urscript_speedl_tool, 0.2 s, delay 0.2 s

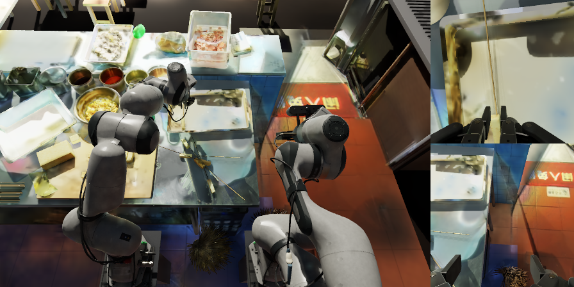R 321 858 536, 0 88 48, 100 -3 4, 89. L -146 1153 903, 1 98 18, 100 0 -4, 17. Camera 1255, 2 86 50, 100 -3 0

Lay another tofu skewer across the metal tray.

speedl(in_tool([0.000, 0.000, 0.000, 0.00, 0.00, 0.00]), a=5) # right
rq_move(1) # right
speedl(in_tool([-0.039, 0.019, -0.011, -0.13, -0.01, 0.72]), a=5) # left
rq_move(207) # left
